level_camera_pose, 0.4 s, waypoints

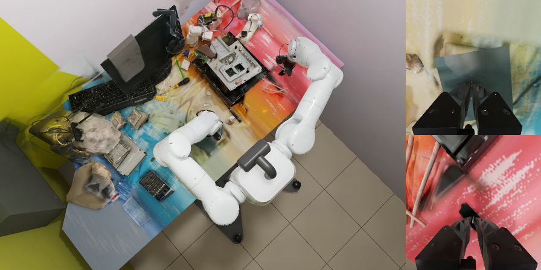R 482 1477 694, 0 100 0, 7 0 100, 11. L 21 1453 306, 0 100 0, -67 0 -74, 0. Camera 1494, -1 98 20, 100 1 0
R620869424500600500507500600011 L505863326500600500433500426000

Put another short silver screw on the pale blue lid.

R621863423500600499507501600030 L503858328500600500433500426000
